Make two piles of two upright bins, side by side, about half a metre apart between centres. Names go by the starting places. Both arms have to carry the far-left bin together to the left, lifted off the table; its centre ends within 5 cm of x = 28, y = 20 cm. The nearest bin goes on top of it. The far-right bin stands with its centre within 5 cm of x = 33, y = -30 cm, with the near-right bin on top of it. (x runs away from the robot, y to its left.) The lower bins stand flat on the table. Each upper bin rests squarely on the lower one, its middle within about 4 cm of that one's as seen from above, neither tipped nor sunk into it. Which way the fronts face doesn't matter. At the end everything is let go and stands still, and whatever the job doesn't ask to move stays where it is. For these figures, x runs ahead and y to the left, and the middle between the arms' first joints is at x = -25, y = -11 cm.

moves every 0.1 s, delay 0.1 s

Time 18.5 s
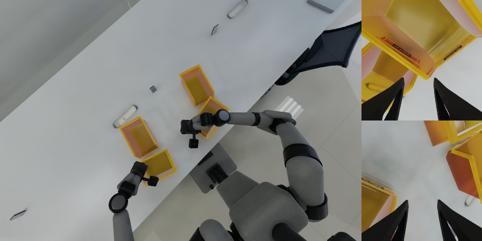C584 R511693257468591475405468507044e619651262 L448697203499599510469509406044e477604129

R569504521487518491500 L520499478497475492500
R568504520487518492500 L521500478497475491500
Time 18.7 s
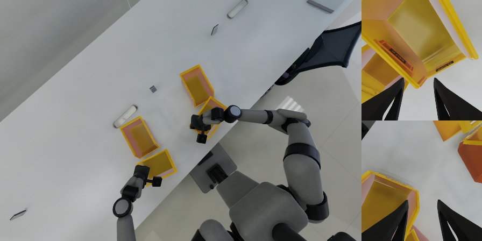C584 R520693260469591472405474518044e627647262 L451698199502600509482509402044e479600127

R569505520488518491500 L521500479497474492500
R568505520488518491500 L522500480498474492500
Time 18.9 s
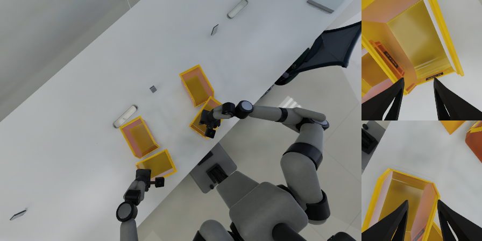C584 R533693265470589467407480532044e637639261 L455698195507599507501507400044e481596126

R568504521487518491500 L522500481498475492500
R560510519489515492500 L518500484499478493500
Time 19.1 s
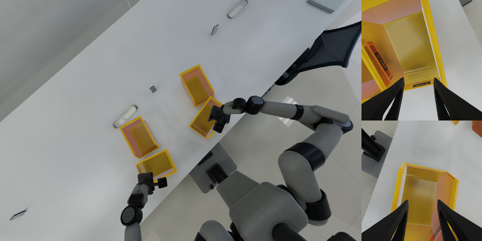C584 R549693269470587461412491547044e645623259 L461699189513599506524503403044e484591125

R551516518492513492500 L516499487500481494500
R529520510495508495500 L511499492500487496500
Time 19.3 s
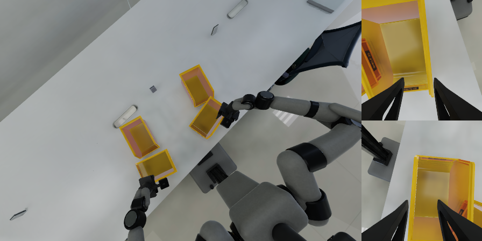C584 R559695274471587460417498555044e648614258 L464700185517598507537501407044e486589124

R512521500497503498500 L507499495500491497500
R501513497 L504498501501495499500
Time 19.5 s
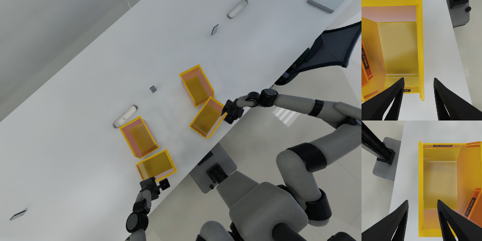C584 R563699275472587460418501558044e648614258 L466700184518598508543499410044e487588124

R499506496 L503499502
R499501498 L501498504
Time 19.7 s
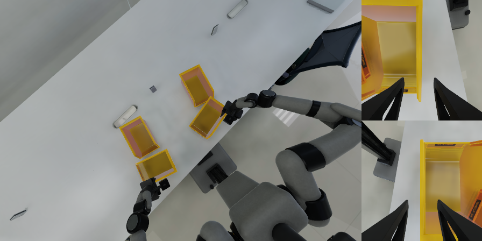C584 R562700274472587458418501558044e648615258 L466700184519598508544499410044e487587124

L501499503
L501499503
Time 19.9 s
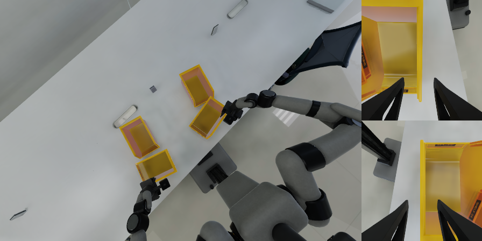C584 R562700274472587458418501557044e648615258 L466700184518598508544499410044e487587124

L501499503
L501499502
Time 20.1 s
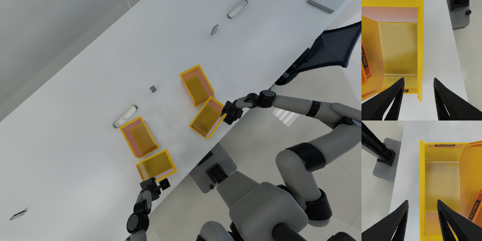C584 R562700274472587459418501558044e648615258 L466699184518598508544499410044e487587124

hold
hold
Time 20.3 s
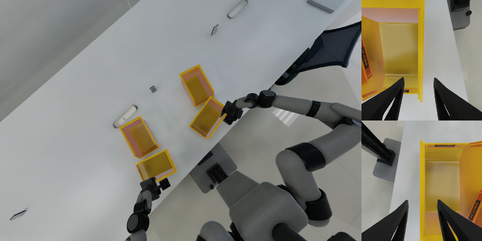C584 R562700274472586458418501558044e648616258 L466699184518598509544500410044e487587124

hold
R496511495 L502511501
R493520491 L504522502
R489530484 L508534502
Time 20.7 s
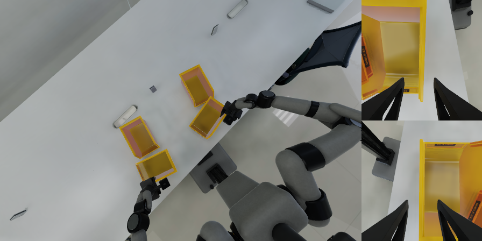C584 R561704273472587459418500557044e648619258 L467702185518598510545501411044e486589124

R487533483 L510540501
R489526486499501501500 L505533499
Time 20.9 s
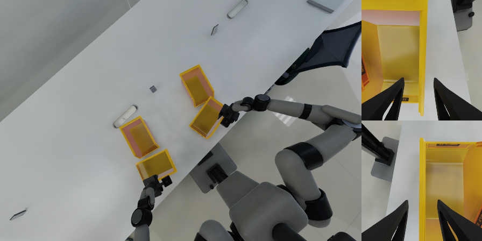C584 R559710270472587459418500557044e648626257 L469709186518598510545501411044e483594125

R492517490 L504523499
R497508498 L500511499
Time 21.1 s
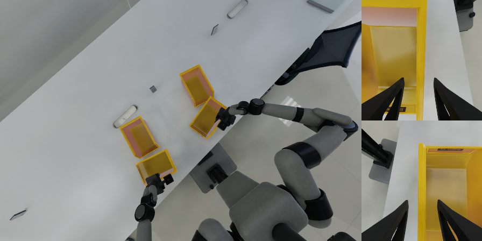C584 R557714267471586458418500557044e647630257 L470714186519598510545500411044e482598125

R500503502 L498505498
L497503498
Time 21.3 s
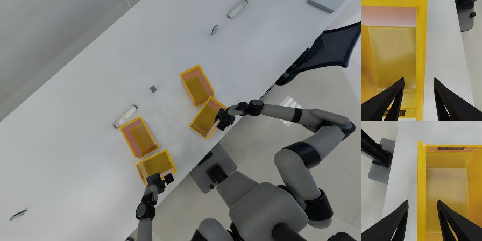C584 R557714267471586458418500557044e647631257 L470714186519598510545500411044e482599125

L497503498
L497502498
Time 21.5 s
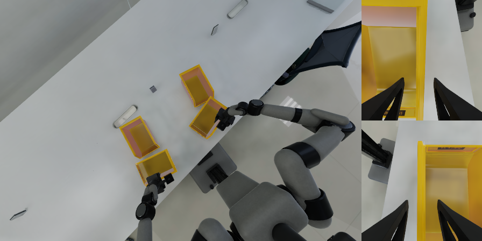C584 R557714267471586459418500557044e647631257 L470714186519598510545500411044e481599125

L498502498
L498501499
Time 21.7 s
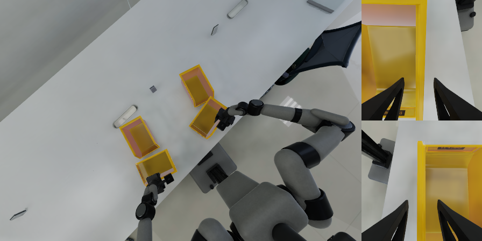C584 R557714267471586459418500557044e647631257 L470715186519598510545500411044e481599125

hold
hold
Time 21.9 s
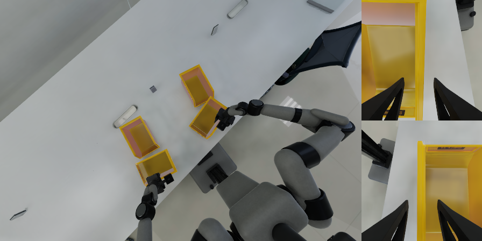C584 R557714267471586459418500557044e647631257 L470715186519598509545500411044e481599125

hold
hold
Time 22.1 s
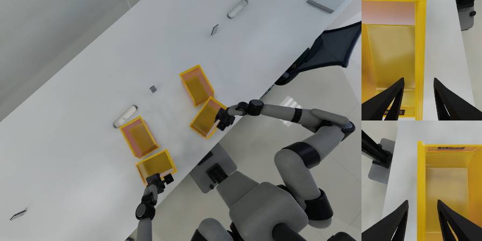C584 R557715267471586459418500558044e647631257 L470715186519598509545500411044e481599125

R500500500500500500460 L500500500500500500460
R500500500500500500460 L500500500500500500460
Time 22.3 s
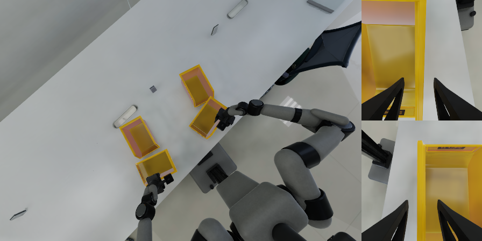C584 R557715267471586459418500558031e647631257 L470715186519598509545500411031e481599125

R500500500500500500470 L500500500500500500469
R500500500500500500487 L500500500500500500488
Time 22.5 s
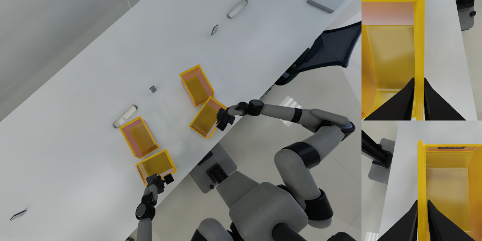C584 R557715267471586459418500558014e647631257 L470715186519598509545500411013e481599125

R500500500500500500487 L500500500500500500488
R500500500500500500487 L500500500500500500488
R503490498 L500491497
R506481497 L499481494
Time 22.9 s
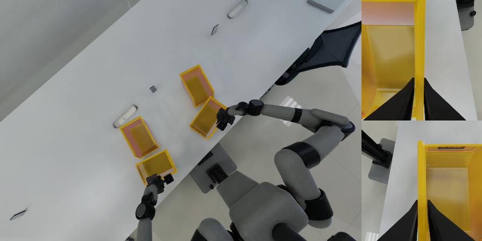C584 R557714267471586458419500558014e647630257 L470715185519598509545500411013e482598125

R509462497 L498462490
R507446498 L500446493
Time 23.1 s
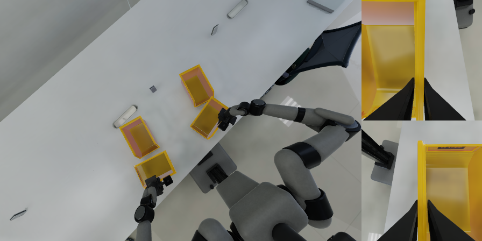C584 R559709266471586457419502559014e648622257 L468709183518598509545500411013e485592124

R507434499 L499435494
R507432502 L497432494
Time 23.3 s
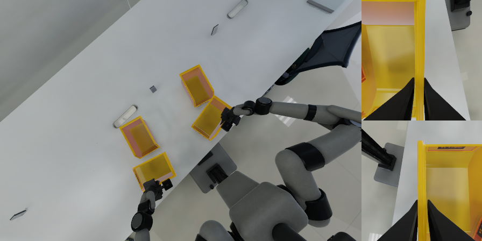C584 R560697265471586457419502559014e648609256 L468697181518598509545500411013e490584123

R498436514502503500490 L492435508
R489440526502507500490 L487439521500499500490
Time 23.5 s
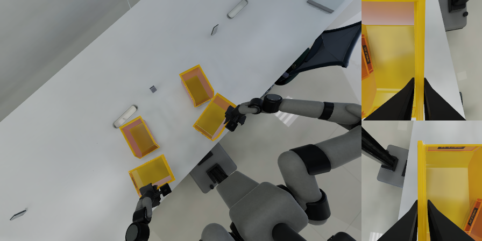C584 R561684266471586458420502560014e648599254 L468685180518598508546498411013e496577122

R476462540501511500490 L479460542501499500490
R467480555502513501490 L475480555501498500490
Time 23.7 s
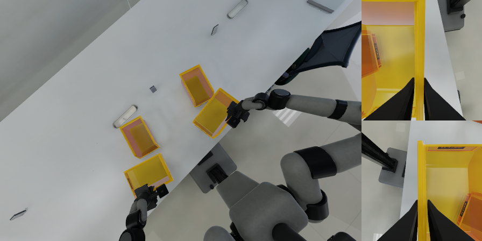C584 R558675274469587461425502566014e647599255 L464675188518598508546499411013e495578121

R460494555500514503490 L474496561
R459497550499513502490 L478500562501498498490
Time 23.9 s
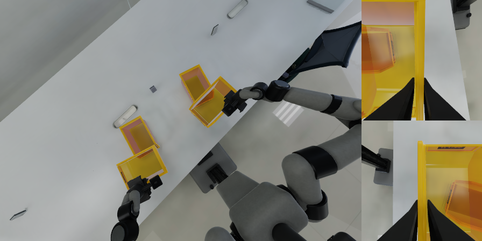C584 R551675286465587465432502574014e645610259 L457674199517598508547499412013e488585124

R457496552500513502490e465571522 L477501563502498498490
R456492554501513503490e456554520 L477501563501499498490
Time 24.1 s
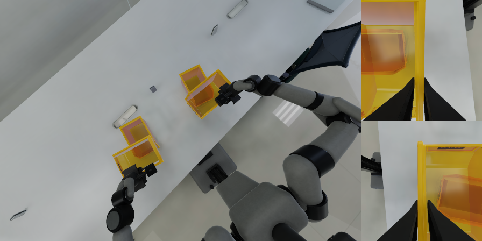C584 R545677297463587468440504580014e639623264 L452674211517598509550500413013e480596128

R457496550501512504490 L479506558501499498490
R463502546501510502490 L483511555e481573540
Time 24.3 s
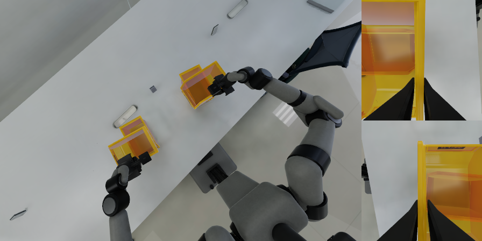C584 R537676309458587474449501586014e630631267 L446675222517598509551499414013e474609135

R475511525501505502490 L492518535e491551528
R485516509 L501525518
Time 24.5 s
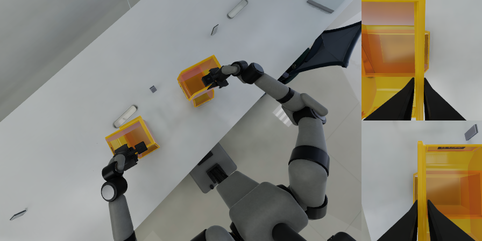C584 R532680315456586475454502589014e624635268 L442677231517598511551501414013e472619140

R494514501 L503520503
R496509502 L498509502
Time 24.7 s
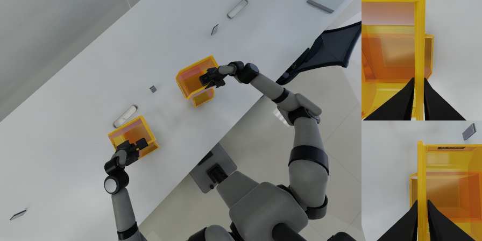C584 R531683315455586475453501588014e622637268 L443683231519598510551499414013e471623142

R499503502 L500502501
Le500495501
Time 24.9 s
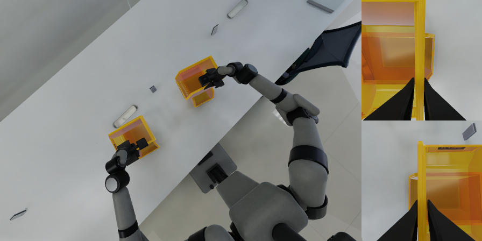C584 R530683315455586475453501588014e622637268 L443683231519598510551499414013e471624143

Le500495501
hold
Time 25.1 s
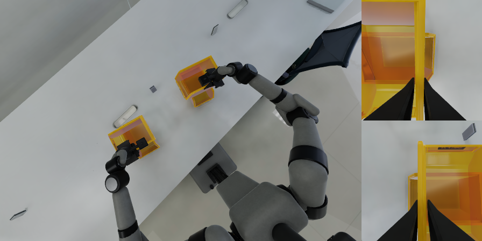C584 R530683315455586475453501588014e622637268 L443683231518598510551500414013e471623143

hold
hold
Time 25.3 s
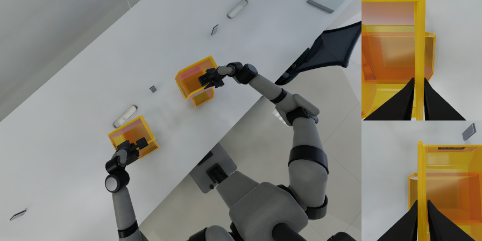C584 R530683315455586476453501588014e622637268 L443683231518598510551500414013e471623143

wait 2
R500500500500501499532 L500501500500499500533
R500500500500501499532 L501501500500499500533
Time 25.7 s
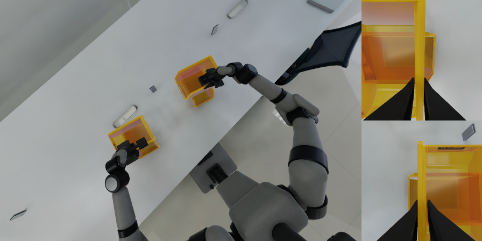C584 R530683315455586476453500588018e622637268 L443683232518598511551500414017e471623143

R500500499500500500527 L501501500500500500528
R499498500500500500507 L501499501500500500508
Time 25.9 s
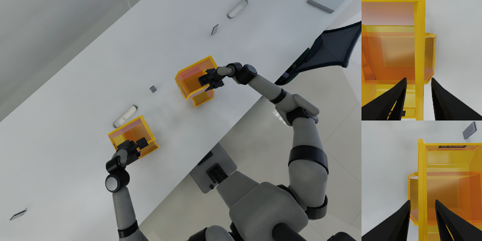C584 R530684315456586476453500588043e622637268 L443684232518598511551500414044e471623143

R499498500
hold
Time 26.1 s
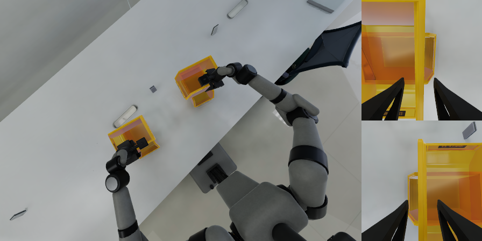C584 R530684315456586476453500589044e622637268 L443684232518598511551500414044e471623143

hold
R506487503 L498486498
R512475507 L495472497
R520461510 L491456494
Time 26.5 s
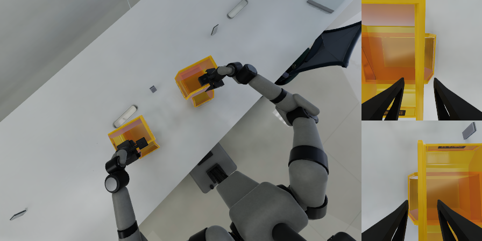C584 R532681315456586475453502588044e623635269 L442680231519598510551499414044e471621142

R526451515 L489445495
R521459511 L490453496
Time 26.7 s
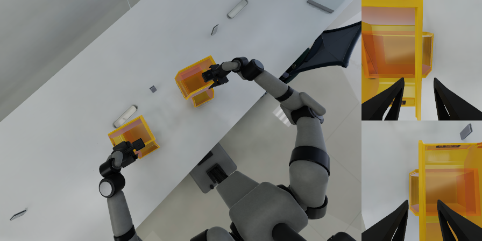C584 R535674318456586476454501589044e624632269 L441673230519598510552499414044e471618142

R515473507 L493468497
R507488501e505484500 L498487497e501486500
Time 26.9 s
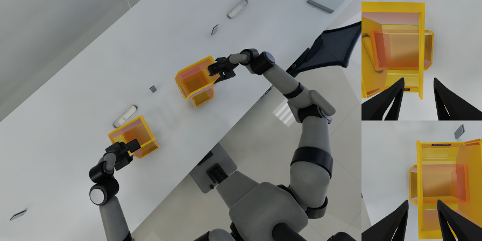C584 R540665321455587477455500589044e627628269 L439662230517598511552501414044e472613142

R503497499e503489500 L499496497e501489500
R501498500 L498498499
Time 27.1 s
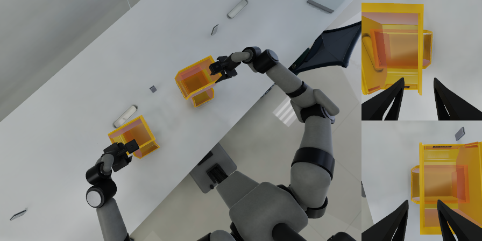C584 R539664320456586475453501588044e627626269 L440662229519598510552499414044e472612142

R502500502 L498498500
L498498500
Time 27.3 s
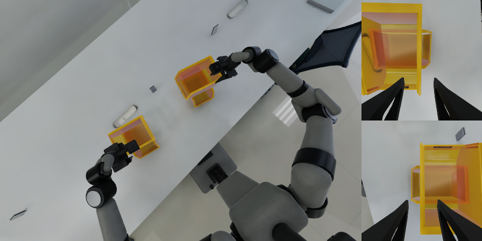C584 R539664320456586476453501588044e627625269 L439662229518598510552499414044e472611142

hold
hold
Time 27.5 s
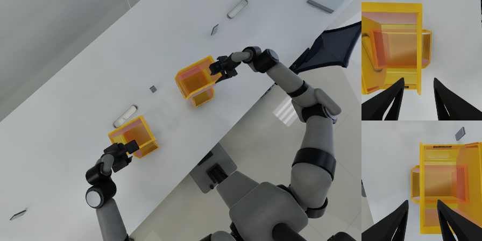C584 R540664320456586476453501588044e627625269 L439662229518598510552499414044e472611142

hold
hold
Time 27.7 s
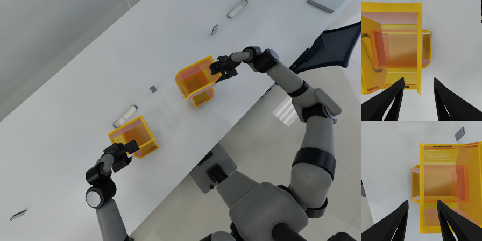C584 R540664320456586476453501588044e627625269 L439662229518598510551499414044e472611142

hold
hold
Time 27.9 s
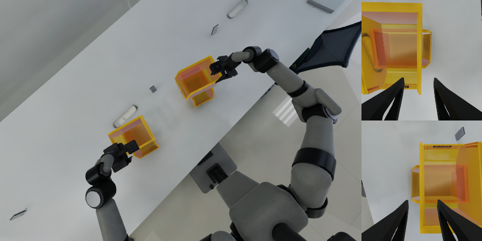C584 R540664320456586476453501588044e627625269 L439662229518598510551499414044e472611142

hold
hold
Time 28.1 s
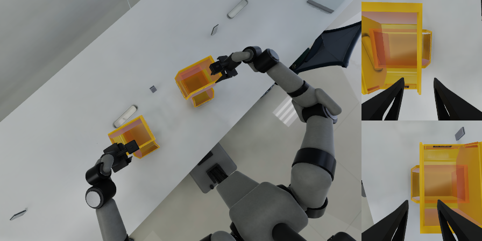C584 R540664320456586476453501588044e627625269 L439662229518598510551499414044e472611142

hold
hold
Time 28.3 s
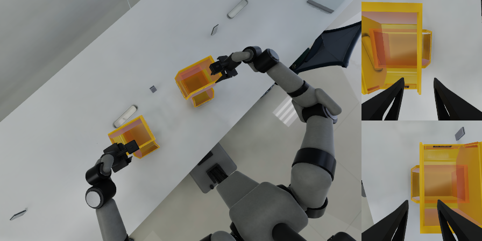C584 R540664320456586476453501588044e627625269 L439662229518598510551499414044e472611142

hold
hold
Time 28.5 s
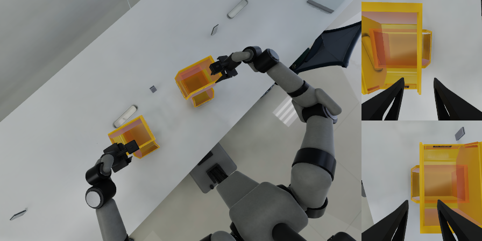C584 R540664320456586476453501588044e627625269 L439662229518598510551499414044e472611142

hold
hold
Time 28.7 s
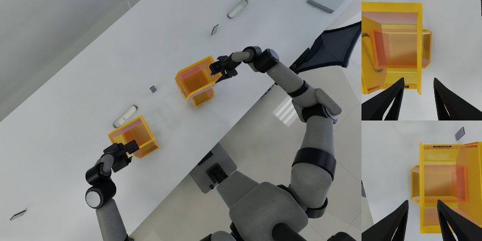C584 R540664320456586476453501588044e627625269 L439662229518598510551499414044e472611142

done
